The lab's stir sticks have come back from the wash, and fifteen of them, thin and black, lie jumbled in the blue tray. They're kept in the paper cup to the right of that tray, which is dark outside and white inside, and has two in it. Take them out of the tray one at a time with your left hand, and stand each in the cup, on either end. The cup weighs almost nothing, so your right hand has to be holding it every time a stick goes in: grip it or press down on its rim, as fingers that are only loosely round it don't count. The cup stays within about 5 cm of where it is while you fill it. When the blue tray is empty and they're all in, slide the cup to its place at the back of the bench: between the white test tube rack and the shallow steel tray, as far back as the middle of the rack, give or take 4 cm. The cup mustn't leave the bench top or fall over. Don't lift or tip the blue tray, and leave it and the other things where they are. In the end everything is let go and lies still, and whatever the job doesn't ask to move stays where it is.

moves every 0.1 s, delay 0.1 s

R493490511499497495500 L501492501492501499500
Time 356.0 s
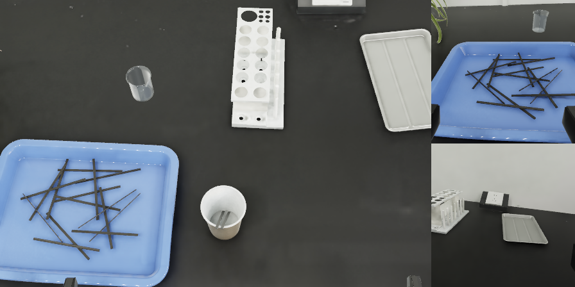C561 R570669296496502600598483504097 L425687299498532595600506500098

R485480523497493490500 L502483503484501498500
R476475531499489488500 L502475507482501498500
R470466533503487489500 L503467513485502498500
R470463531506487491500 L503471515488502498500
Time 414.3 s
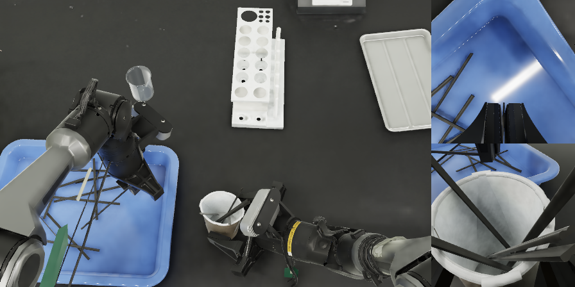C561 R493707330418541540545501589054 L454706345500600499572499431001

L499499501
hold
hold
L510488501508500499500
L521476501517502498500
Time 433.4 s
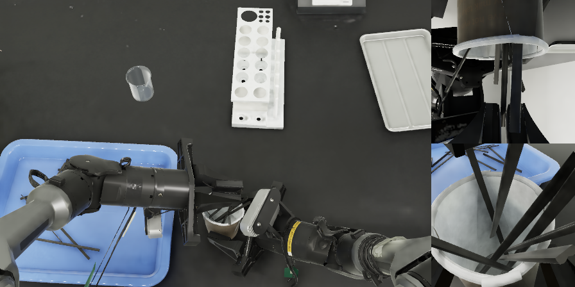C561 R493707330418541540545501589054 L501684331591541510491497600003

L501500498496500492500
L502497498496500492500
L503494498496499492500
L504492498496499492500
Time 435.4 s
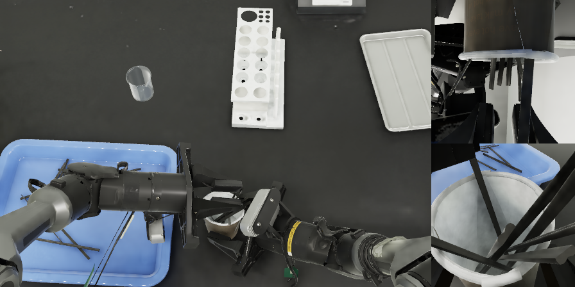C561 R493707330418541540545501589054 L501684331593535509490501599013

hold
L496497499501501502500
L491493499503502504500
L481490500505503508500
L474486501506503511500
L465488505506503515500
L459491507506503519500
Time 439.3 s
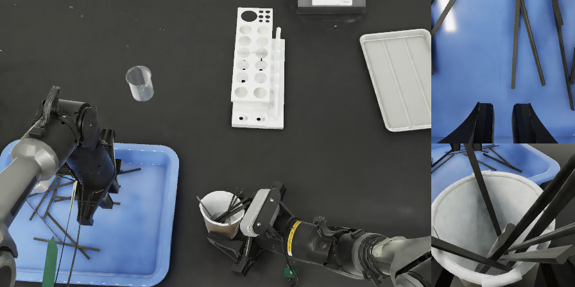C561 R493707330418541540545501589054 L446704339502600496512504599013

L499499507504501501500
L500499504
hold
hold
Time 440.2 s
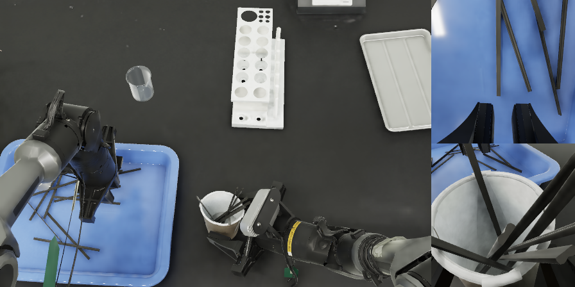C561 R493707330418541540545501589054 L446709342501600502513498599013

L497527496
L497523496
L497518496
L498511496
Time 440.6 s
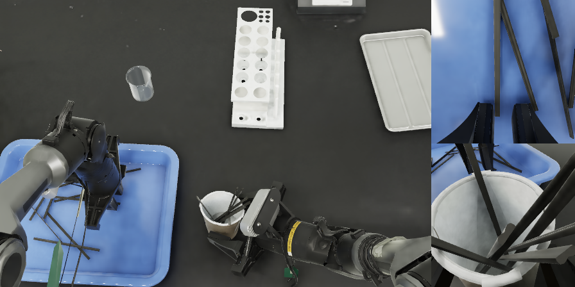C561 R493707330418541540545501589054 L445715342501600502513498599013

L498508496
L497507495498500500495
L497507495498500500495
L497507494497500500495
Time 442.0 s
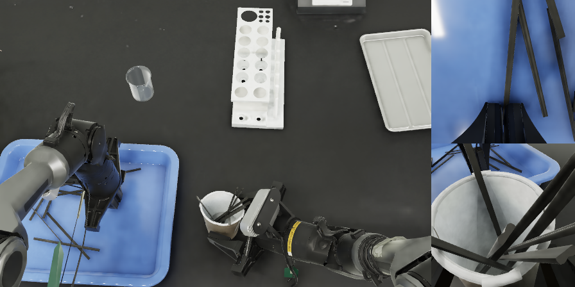C561 R493707330418541540545501589054 L445716340501600499513500599000

L500458501
L501463505
L501473505
L501482504
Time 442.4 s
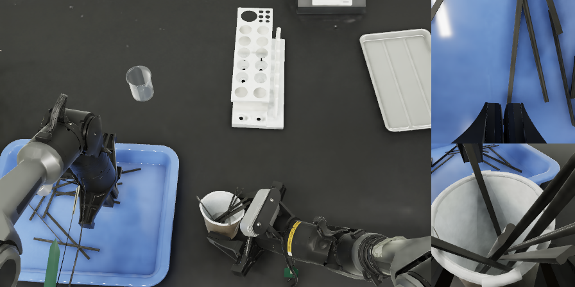C561 R493707330418541540545501589054 L445709340500600498513502599000

L501484504
L501484505
L500487504
L500492503
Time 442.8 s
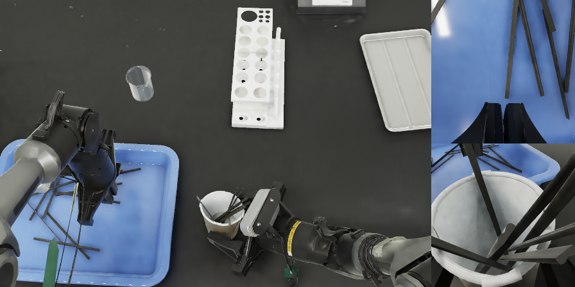C561 R493707330418541540545501589054 L445706341501600500513500599000

L500497501
hold
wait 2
L498510501500502500517
L497519502500504500517
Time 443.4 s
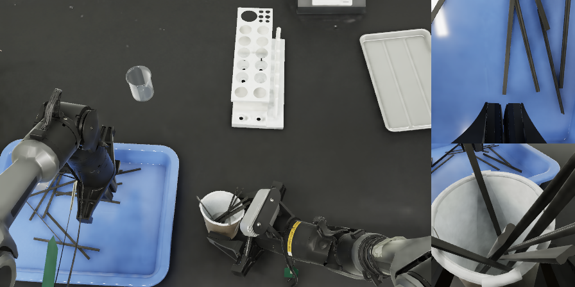C561 R493707330418541540545501589054 L445705341501600500513499599008

L497524503500506501509
L497525501499505501500
L498524499499504501500
L498521499
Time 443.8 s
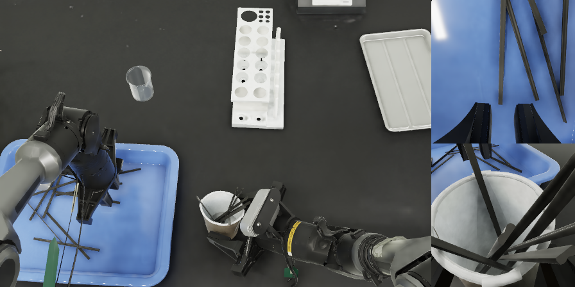C561 R493707330418541540545501589054 L445710342501600501518499598016

L498519499
L499518498
L499517498
L499516498
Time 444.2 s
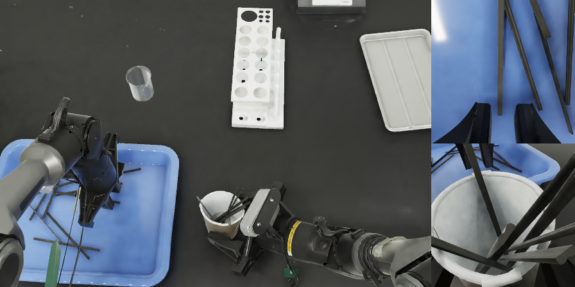C561 R493707330418541540545501589054 L444714342501600501519499598016

L499516498
L499514498
L499511497
L499509497
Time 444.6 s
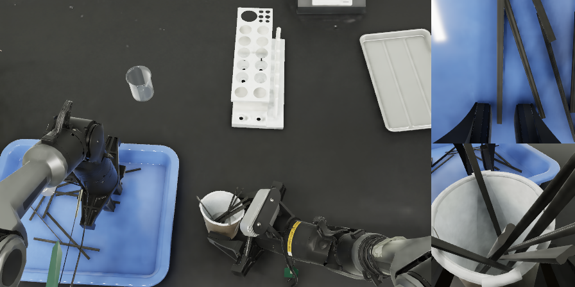C561 R493707330418541540545501589054 L444716342501600501519499598016

L499508497
L499508497
L499508497
L499507497
L499507496
L499507497
L499507497
L499507496
L499507497
L499507497
L499507497
L499507496
L499510495498500500495
L499513493497501500495
L499507493497501500495
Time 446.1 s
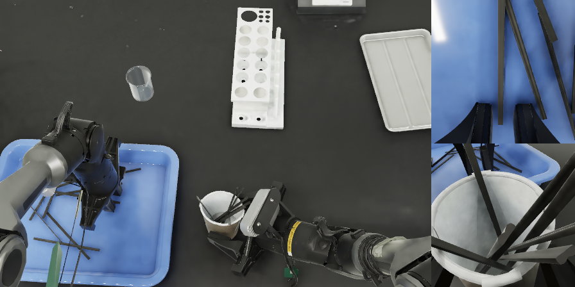C561 R493707330418541540545501589054 L444716342501600501519499598013

L499501495497500500495
L499493496497500500495
L499485497498500500495
L500475499
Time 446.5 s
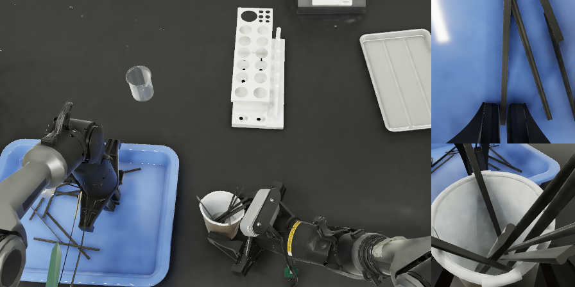C561 R493707330418541540545501589054 L444716340500600499520501598003

L500466501
L500471503
L500480502
L500489501501499499509
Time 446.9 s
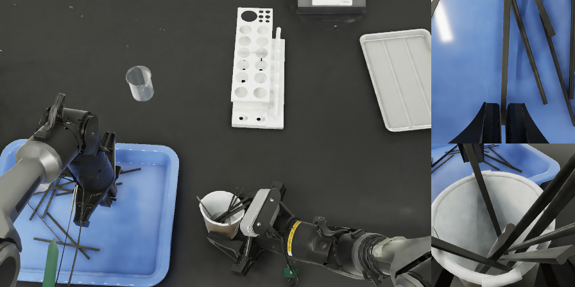C561 R493707330418541540545501589054 L444709340500600498520502598003

L501491502
L501491502
L501492502
L501493502
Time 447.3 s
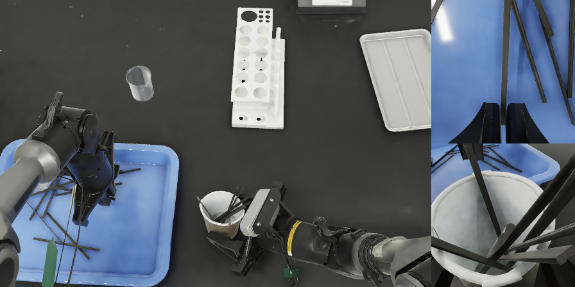C561 R493707330418541540545501589054 L444708340500600499520501598003

L501495501
L501497500
hold
hold
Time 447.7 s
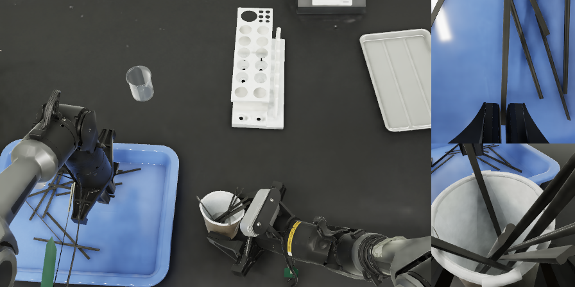C561 R493707330418541540545501589054 L444707341501600499519501598003

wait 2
L516487499502500493500
L531473497505499486500
L543462494507498480500
L547459492508498478500
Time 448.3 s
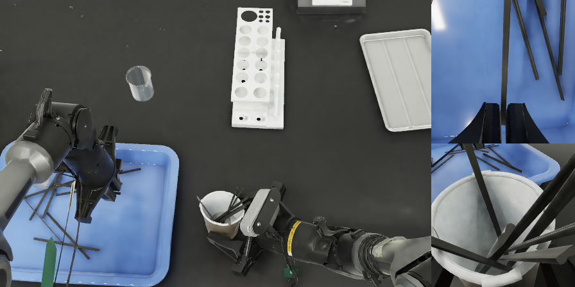C561 R493707330418541540545501589054 L450700341513599504516494598003

L549460489507499477500
L549462488505500476500
L549463488505500475500
L549463488504500475500
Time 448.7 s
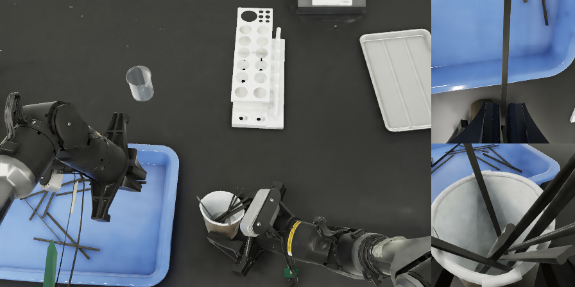C561 R493707330418541540545501589054 L464685337537592512512483598003

L548463488503500475500
L548462489503500474500
L548463489502500473500
L549462490501500473500
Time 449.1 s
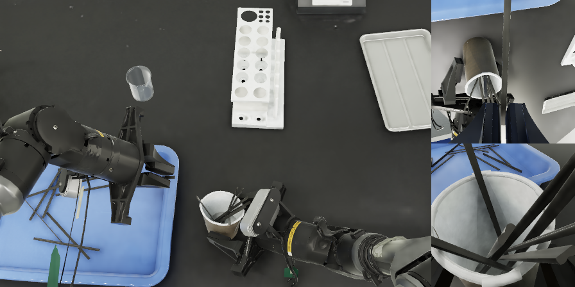C561 R493707330418541540545501589054 L477673333559579515508476597003

L549463491499500472500
L549463492498500472500
L550466493496500472500
L550468495494500472500
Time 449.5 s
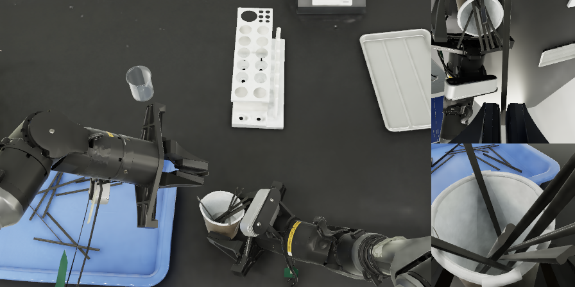C561 R493707330418541540545501589054 L491662329578562512504476597003

L550478498491499473500
L549489502487498474500
L535509511482494479500
L520523518478491482500
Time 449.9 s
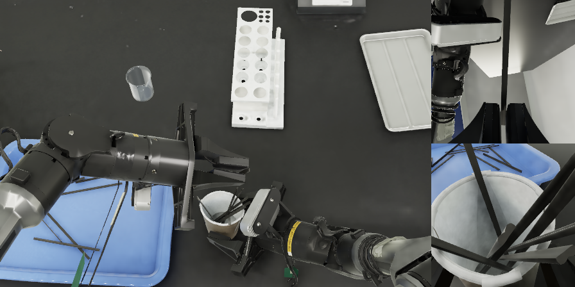C561 R493707330418541540545501589054 L503657327589545508500482598003

L506534516482491487500
L499538511488493491500
L494534508493495493500
L494529505495496494500
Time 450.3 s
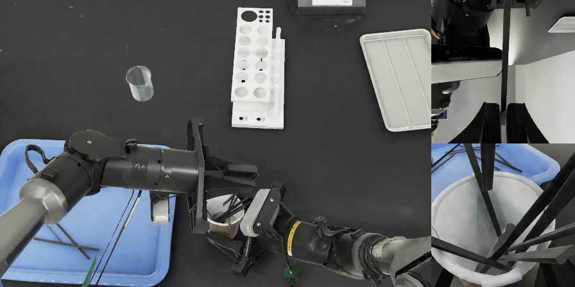C561 R493707330418541540545501589054 L505669330592539507493497600003

L495523503496497494500
L496518501496498494500
L497514501496498494500
L499508501496498494500
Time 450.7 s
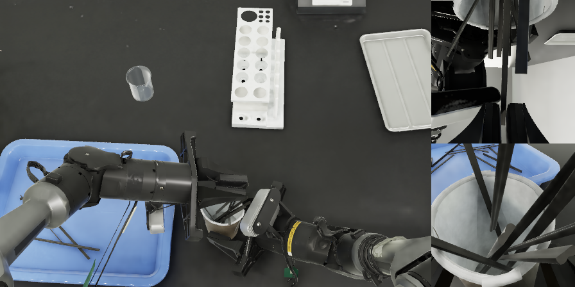C561 R493707330418541540545501589054 L502679331592539509492497600003

L501506500496499494500
L501504499496499494500
L501505498496499494500
L501505498495499494500
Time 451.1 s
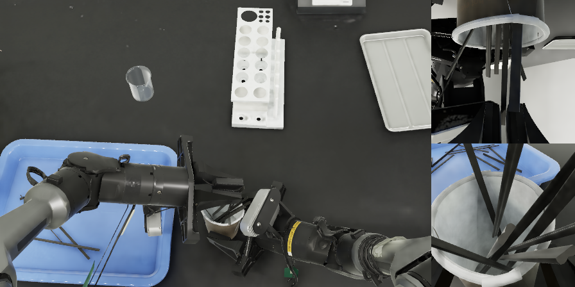C561 R493707330418541540545501589054 L501681331591540509491497600003

L501504498495499493500
L501503498495499493500
L502500498496499493500
L504498498496500493500
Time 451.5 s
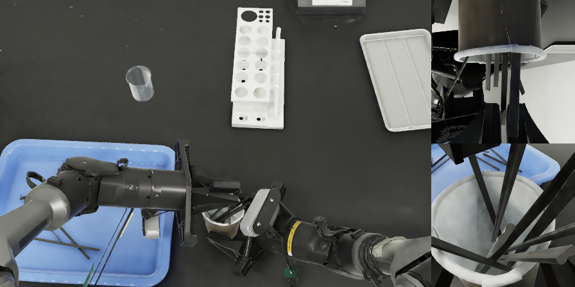C561 R493707330418541540545501589054 L500684331591540510491497600003

L504496497496500493500
L504495497495500493500
L505494497495500493500
L505494497495500493500
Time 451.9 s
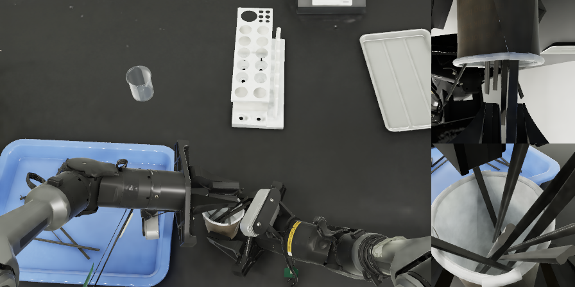C561 R493707330418541540545501589054 L500684331592539510491498600003

L504495497496500494500
L502497498498500496500
L501498499
hold
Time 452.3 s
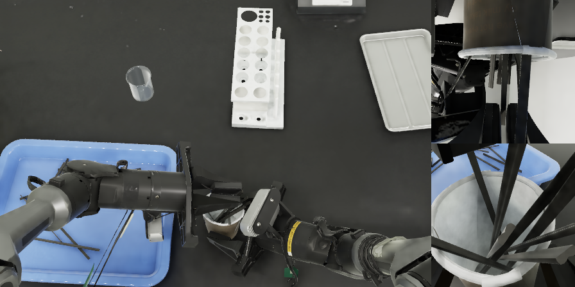C561 R493707330418541540545501589054 L501683331593535509490502600003

hold
hold
hold
L500500500500500500514
L500500500500500500509
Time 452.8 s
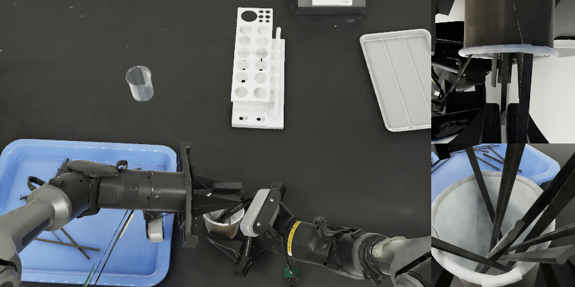C561 R493707330418541540545501589054 L501683331593535509490502600006

hold
hold
hold
hold
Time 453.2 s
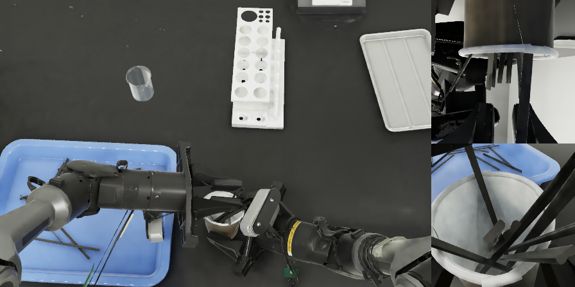C561 R493707330418541540545501589054 L500683331593535509490502600013

hold
L496497499502500502500
L492494499503501504500
L483491497505501507500
L477489496507502510500
L467490495507501515500
L460494494507501518500
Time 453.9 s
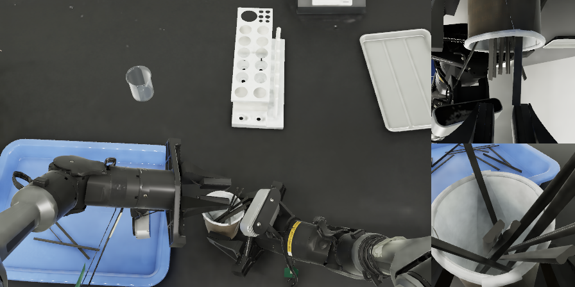C561 R493707330418541540545501589054 L495680330591540508493496600013

L468497496505500515500
L466502497505499517508
L462504497505498519508
L469503500505497516500
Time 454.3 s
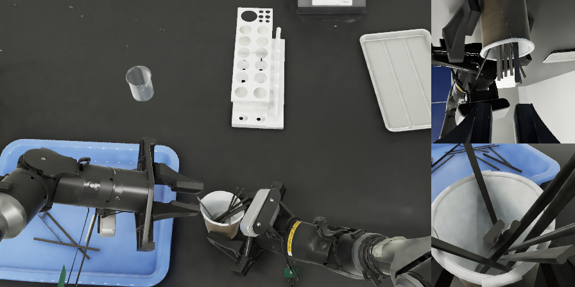C561 R493707330418541540545501589054 L484679327584553509497489599017

L466506500504497518500
L462509500504496521500
L455513500504496524500
L453515501504496526500
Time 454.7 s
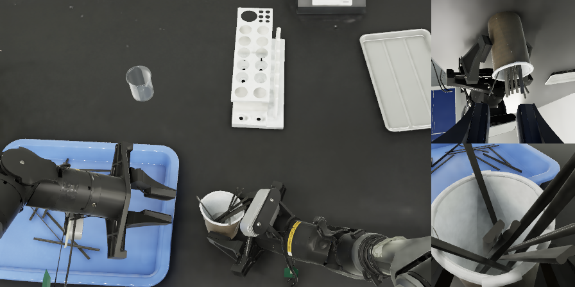C561 R493707330418541540545501589054 L473680324573568510501485599020

L453518503503496526500
L453519504503496527500
L454520506503497527500
L454521507503498527500
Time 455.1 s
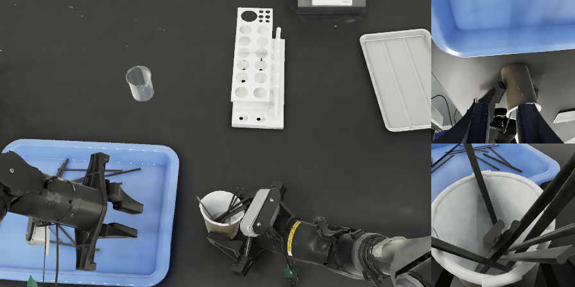C561 R493707330418541540545501589054 L459686320550586508506487599020

L455522508502499527500
L458522510502500526500
L468516512504500520500
L474517513503502518500
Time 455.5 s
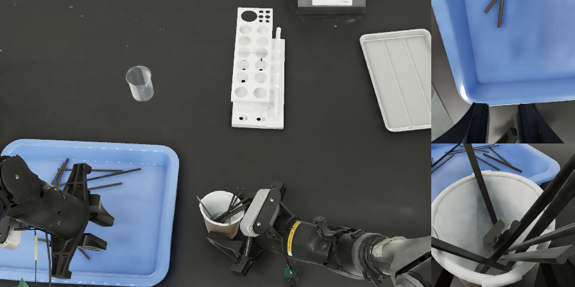C561 R493707330418541540545501589054 L447692317529596505509492599020

L477518514503503517500
L477519514503503517500
L480515515504503514500
L484514516504504513500
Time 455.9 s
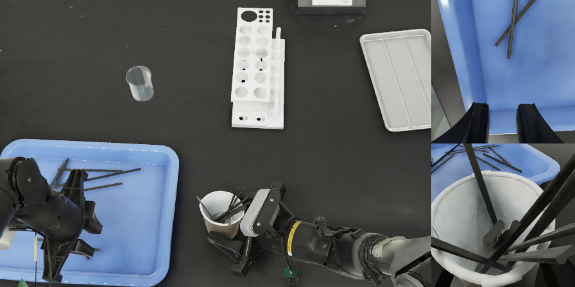C561 R493707330418541540545501589054 L443696316518598501513497599020

L487514516504504512500
L488514517504505511500
L488513518505505511500
L488512518505505510500
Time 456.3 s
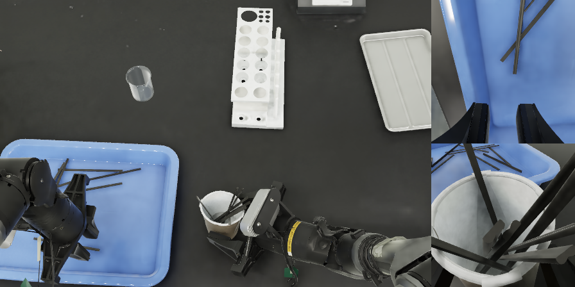C561 R493707330418541540545501589054 L441699316511599496516502599020

L489512518506505510500
L489510518506505509500
L491508518507504508500
L492506518507504507500
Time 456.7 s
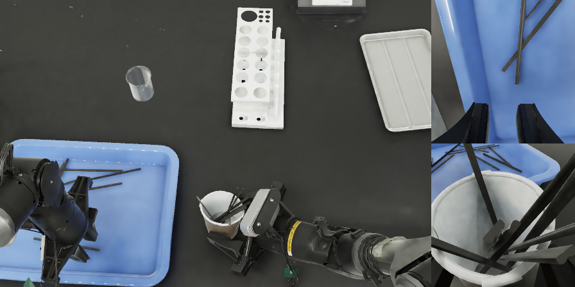C561 R493707330418541540545501589054 L439702316505600494519504598020

L493505518507503506500
L493504518507503505500
L493504518507503505500
L494503516506503504500
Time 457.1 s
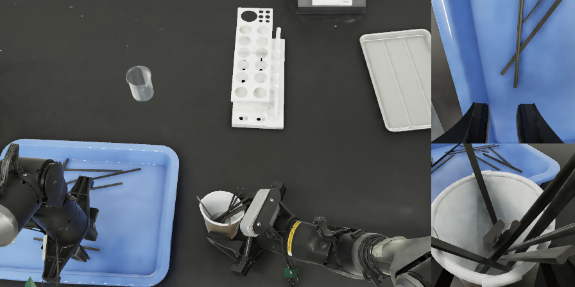C561 R493707330418541540545501589054 L439703317503600496520503598020

L496501511505502503500
L498500507503501501500
L499499504
hold
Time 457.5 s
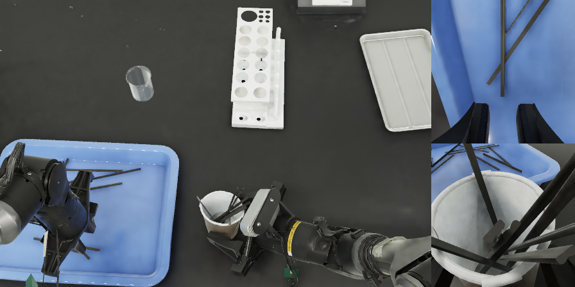C561 R493707330418541540545501589054 L438703320501600500521500598020

hold
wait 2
L499515499
L499530499
L499531497
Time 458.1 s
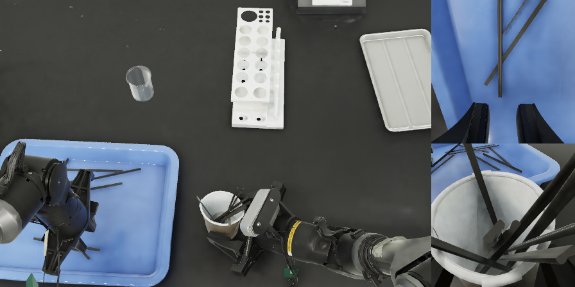C561 R493707330418541540545501589054 L438706321501600501521499598020

L499528496
L499525495
L499521495
L499516495
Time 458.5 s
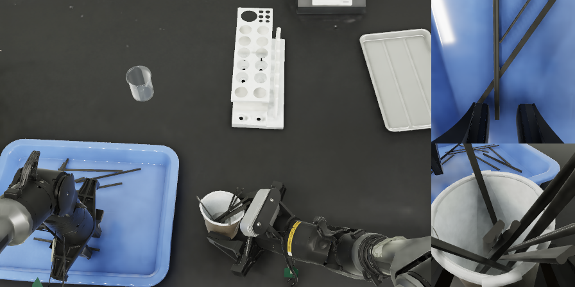C561 R493707330418541540545501589054 L438713321501600501521499598020

L499509496499500500495
L500505495499500500495
L500505495499500500495
L499505495499500500495
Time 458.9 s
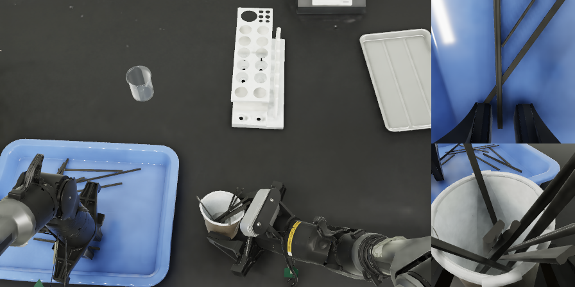C561 R493707330418541540545501589054 L438715321501600501521499598015

L499505495499499500495
L499505495499500500495
L499505495499500500495
L499505496499500500495
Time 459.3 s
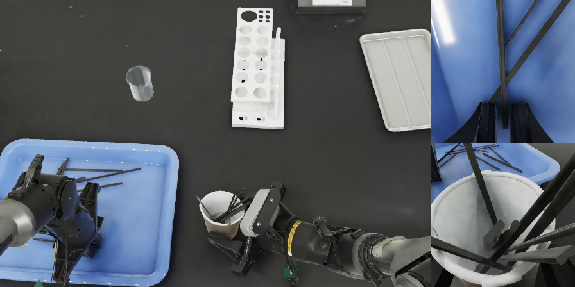C561 R493707330418541540545501589054 L438715320501600501521499598007

L500505496499500500495
L500504496
L500504496
L499505496
